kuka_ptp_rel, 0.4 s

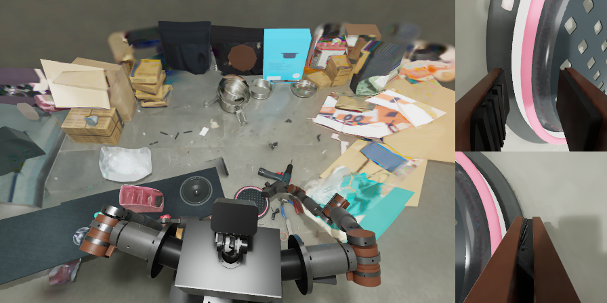R joints -57 75 44 -29 84 29 -53, 565 -210 31, 35 44 -83, 68 -73 -10, 0. L joints -99 -105 153 -47 31 37 -145, 383 -46 37, 43 -40 -81, 59 -56 59, 28. Camera -193 10 1540, 57 4 -82, 9 -100 2

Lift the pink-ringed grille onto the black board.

R: PTP_REL {A1 0.02, A2 0.01, A3 -1.45, A4 -1.40, A5 -1.54, A6 -0.49, A7 3.14}
L: PTP_REL {A1 -0.06, A2 0.11, A3 0.13, A4 -0.07, A5 -0.21, A6 -0.10, A7 0.30}
L: GRIP(26.8)
